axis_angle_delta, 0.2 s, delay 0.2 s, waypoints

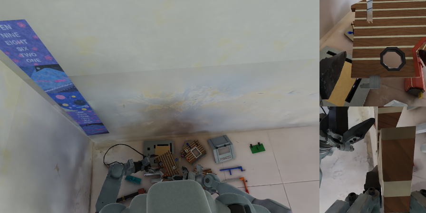R 192 1 190, 19 90 -40, -7 -39 -92, 8. L 296 24 182, 19 -90 -39, -94 -28 19, 88. Camera 64 36 1572, 41 -3 -91, -8 -100 -1

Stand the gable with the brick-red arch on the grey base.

right position: 0.2 0.0 0.2; rotation: 0.47 -0.83 -0.30 0.4; gripper: 0.0
left position: -0.4 1.4 0.4; rotation: 0.94 0.24 0.25 0.1
